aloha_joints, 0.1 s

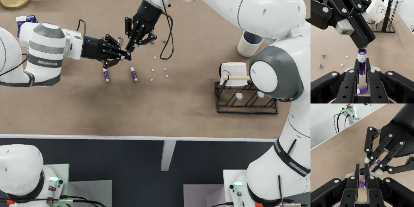R joints 12 26 23 -91 37 97 -116, 423 60 180, -58 47 -66, 65 76 -2, 11. L joints 3 -6 -25 -145 -91 120 135, 422 76 133, 6 -91 -41, -100 -6 0, 12. Camera -146 -27 998, 40 0 -91, 2 -100 1
[0.061, -0.102, -0.442, -2.530, -1.595, 2.091, 2.350, 0.14, 0.201, 0.446, 0.393, -1.586, 0.641, 1.701, -2.016, 0.13]

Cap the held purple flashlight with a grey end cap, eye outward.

[0.061, -0.102, -0.442, -2.530, -1.595, 2.091, 2.350, 0.00, 0.200, 0.441, 0.394, -1.596, 0.660, 1.720, -2.023, 0.00]
